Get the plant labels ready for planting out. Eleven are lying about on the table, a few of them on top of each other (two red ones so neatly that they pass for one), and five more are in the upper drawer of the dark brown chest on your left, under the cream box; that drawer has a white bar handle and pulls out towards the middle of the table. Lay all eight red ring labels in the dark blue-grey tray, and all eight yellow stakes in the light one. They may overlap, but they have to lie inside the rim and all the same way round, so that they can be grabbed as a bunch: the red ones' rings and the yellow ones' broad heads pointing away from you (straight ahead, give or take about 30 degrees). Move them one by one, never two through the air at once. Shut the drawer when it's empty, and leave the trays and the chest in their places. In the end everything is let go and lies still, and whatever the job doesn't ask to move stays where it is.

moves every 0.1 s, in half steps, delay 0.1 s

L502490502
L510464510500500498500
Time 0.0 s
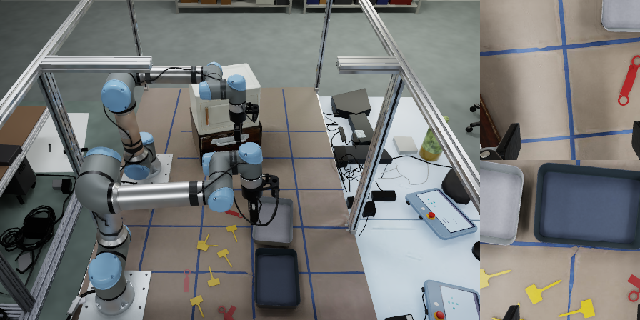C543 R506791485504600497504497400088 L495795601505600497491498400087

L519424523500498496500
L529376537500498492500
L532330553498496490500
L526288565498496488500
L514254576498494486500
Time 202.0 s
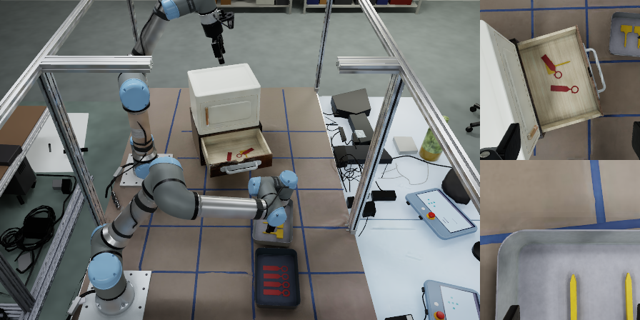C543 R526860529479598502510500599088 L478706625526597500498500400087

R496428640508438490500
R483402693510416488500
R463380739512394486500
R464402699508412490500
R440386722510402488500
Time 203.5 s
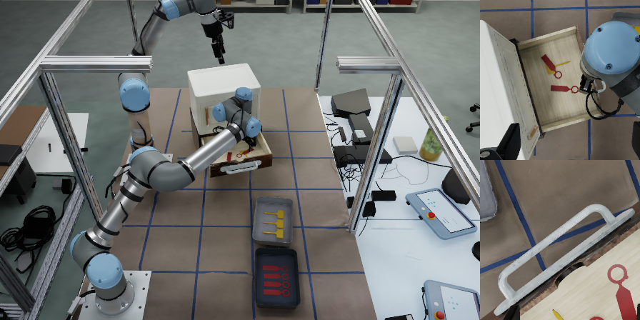C543 R494813609497600500406497533088 L478706625526597500498500400087

R414454568502456494500
R447476540500474496500
R471490521500486498500
R484500510500494500500
R492504506
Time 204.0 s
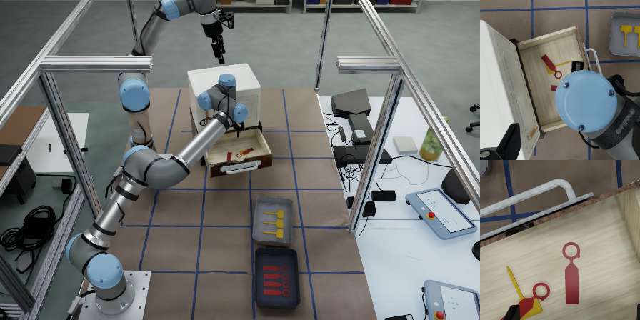C543 R482805620500600501401500510088 L478706625526597500498500400087

R496506504
R496506504
R496506502
R498506502
R498506502
R498504502
R498504502
R498504502
R498504502
R498506502
R498506502
R498506502
R498506502
R498506502
R498504502
R500514504
R504536506
R508570508
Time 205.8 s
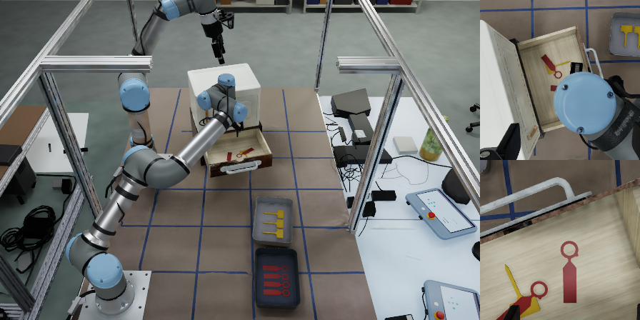C543 R481805620500600501400500510088 L478706625526597500498500400087

R510610506
R510642502
R506666492
R499680480
R489678470
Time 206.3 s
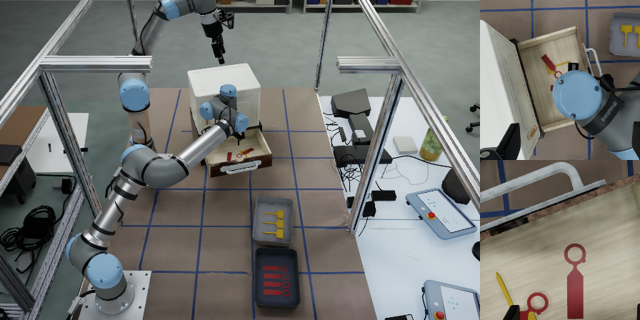C543 R483822621500600501400500510088 L478706625526597500498500400087

R483658466
R483622468
R485582476
R492548484
R496524490
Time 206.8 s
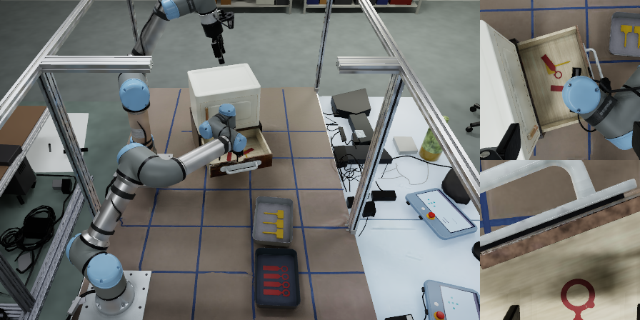C543 R481843617500600501400500510088 L478706625526597500498500400087

R498512494
R498504496
R500502498
hold
hold
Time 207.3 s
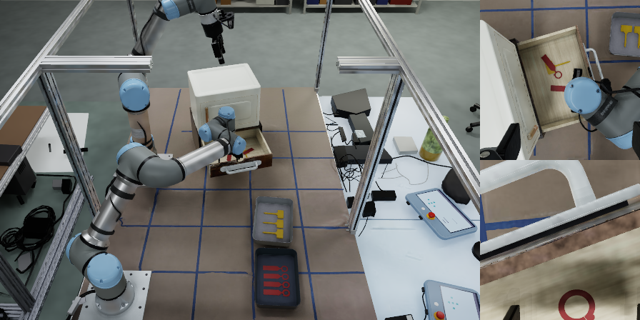C543 R480846616500600501400500510088 L478706625526597500498500400087

R502492506
R507468522
R511436542
R512410560
R504392566
R498390562
R493408546
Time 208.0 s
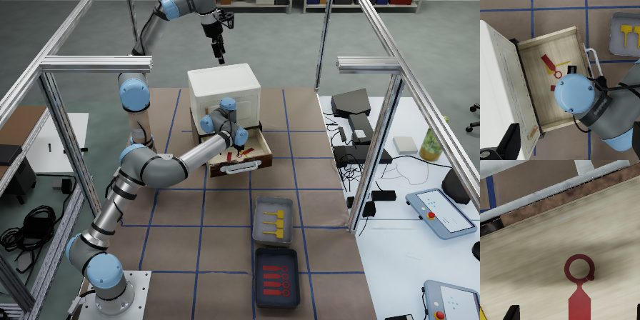C543 R482835622500600501400500510088 L478706625526597500498500400087

R493438530
R493464518
R494484510
R496494506
R496500504
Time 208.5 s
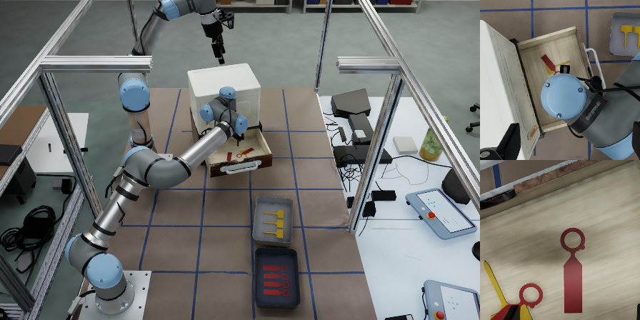C543 R482825627500600501400500510088 L478706625526597500498500400087

hold
R498504502
R498504502
R498504500
R498504500
R498504500
R498504500
R498504500
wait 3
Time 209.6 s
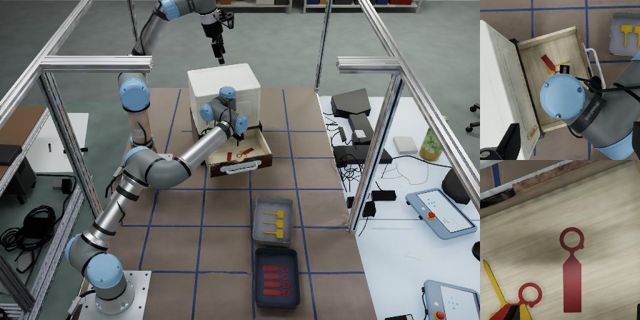C543 R482826627500600501400500510088 L478706625526597500498500400087

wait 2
R500508498
R504530490
R505560474
R503588456
R500608438
R494612430
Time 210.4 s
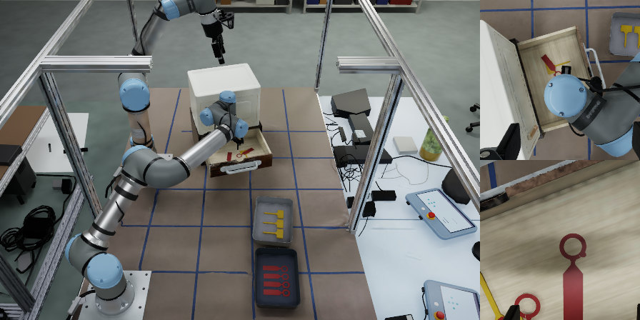C543 R482832625500600501400500509088 L478706625526597500498500400087

R490596436500498500500
R493566452
R495540468
R497520482
R500508490
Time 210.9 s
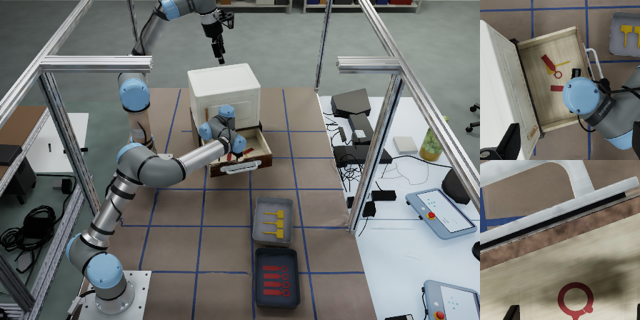C543 R480845617500600500400499509088 L478706625526597500498500400087

R502504494
R502500496
R504500498
hold
hold
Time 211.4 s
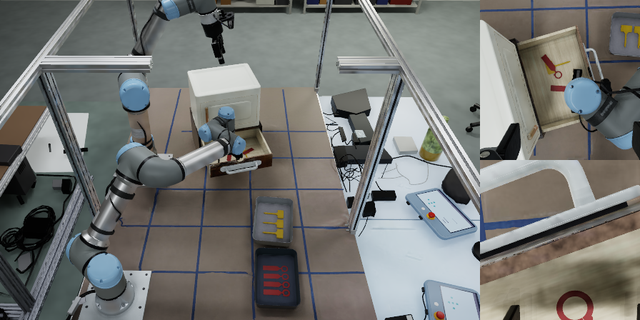C543 R480846616500600500400499508088 L478706625526597500498500400087

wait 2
R502498500500500500460
R502498500500500500460
R500498500500500500460
hold
R500500500500500500460
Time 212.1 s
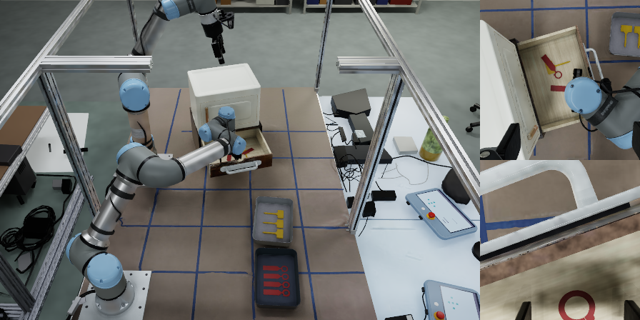C543 R480846616500600501400500509065 L478706625526597500498500400087

R500500500500500500460
R500500500500500500460
R500500500500500500460
R500500500500500500467
R500500500500500500473
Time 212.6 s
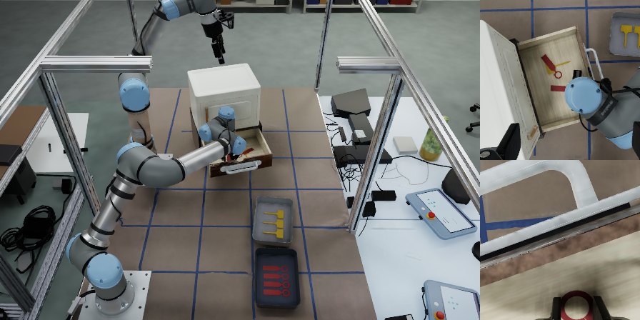C543 R480846616500600501400500509028 L478706625526597500498500400087

R500500500500500500473
R500478490500496500473
R495422466500484500490
R488352432500468500490
R477294401498454500490
R469272383498448500490
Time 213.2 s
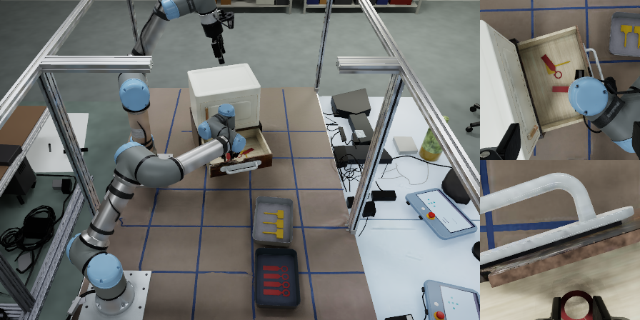C543 R480838613500600501400500503028 L478706625526597500498500400087

R471320405498458500490
R474358419500466500490
R480412447500478500490
R487448466500488500490
R493472482500494500490
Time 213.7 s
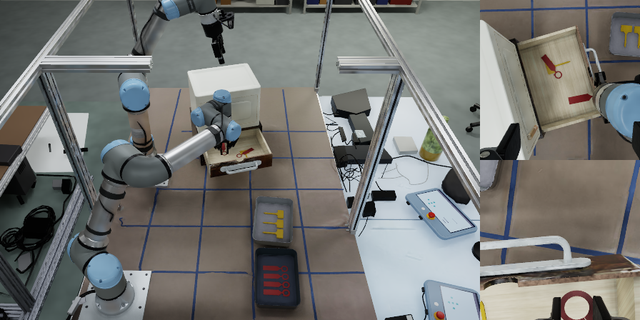C543 R477812600500600500402500482028 L478706625526597500498500400087

R496486492
R498494496
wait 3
R502500496
R512506490500496500490
R527514479500492500490
R547526467500486500490
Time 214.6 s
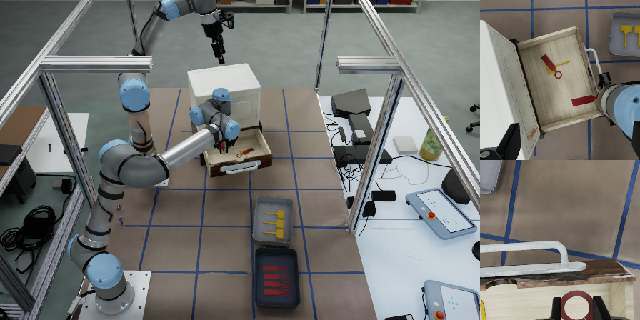C543 R476810597500600500402500480028 L478706625526597500498500400087

R569536452500480502490
R588548435500476502490
R606558419500470502490
R619570403500466502490
R631580386500462502490
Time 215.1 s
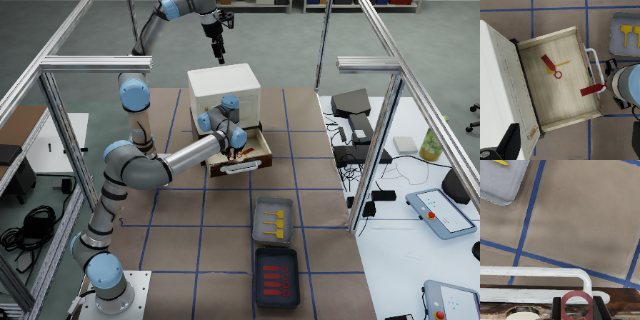C543 R487814590499600500405499470028 L478706625526597500498500400087

R638586370500458500490
R642592354500454500490
R644598338500450500490
R641602324500448500490
R637604312500448502490
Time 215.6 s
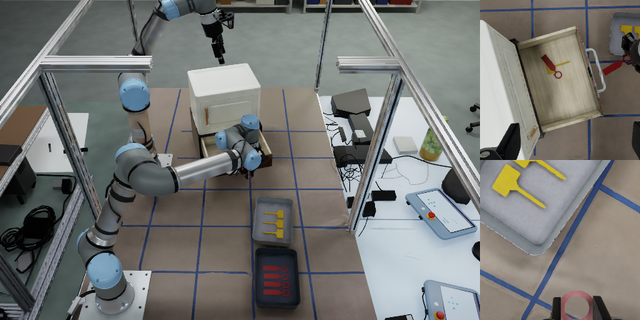C543 R508827570499600500414499449028 L478706625526597500498500400087

R629604304500446502490
R620604297500446502490
R608604291500446500490
R596602289500448500490
R584600292500448500490
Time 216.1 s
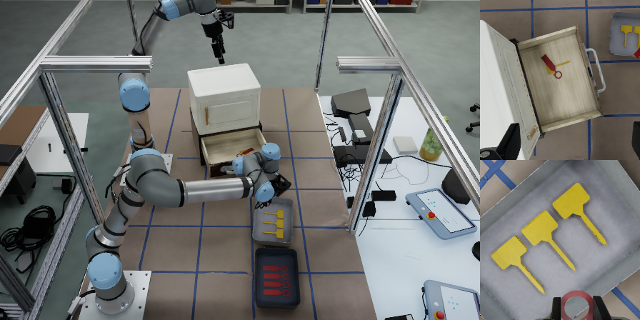C543 R527841541499600500431499428028 L478706625526597500498500400087

R572594296500450500490
R560590302502452500490
R549584313502456500490
R537578327502458500490
R528570343500462500490
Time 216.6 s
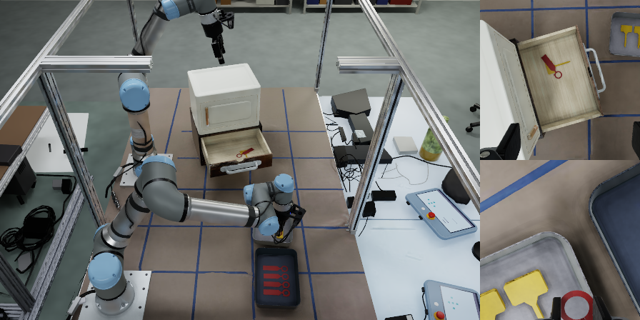C543 R538854510499600500452500412028 L478706625526597500498500400087

R520562361500466500490
R515552384500472500490
R509542408500478500490
R504532434500484500490
R501522458500490500490
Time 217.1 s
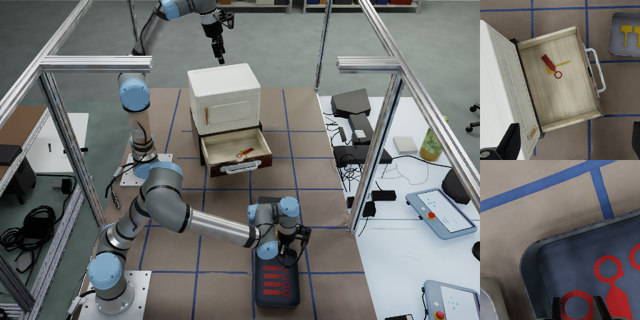C543 R542862491500600501467500406028 L478706625526597500498500400087

R499514476
R500510488
R500508494
R500506498
R500506500
